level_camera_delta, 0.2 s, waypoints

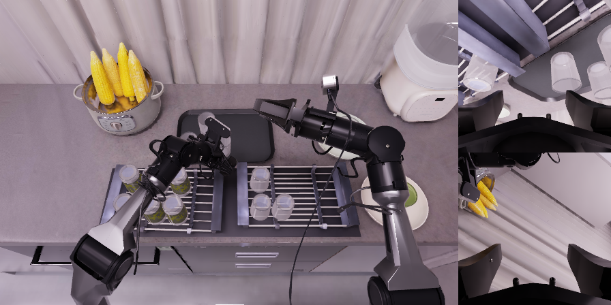R 63 442 364, -92 2 40, -24 -84 -49, 82. L -30 717 420, 39 81 43, -75 1 67, 85. Camera 859, -1 86 51, 100 1 0

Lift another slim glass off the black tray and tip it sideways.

R500500500500500500501 L463508525502484501499
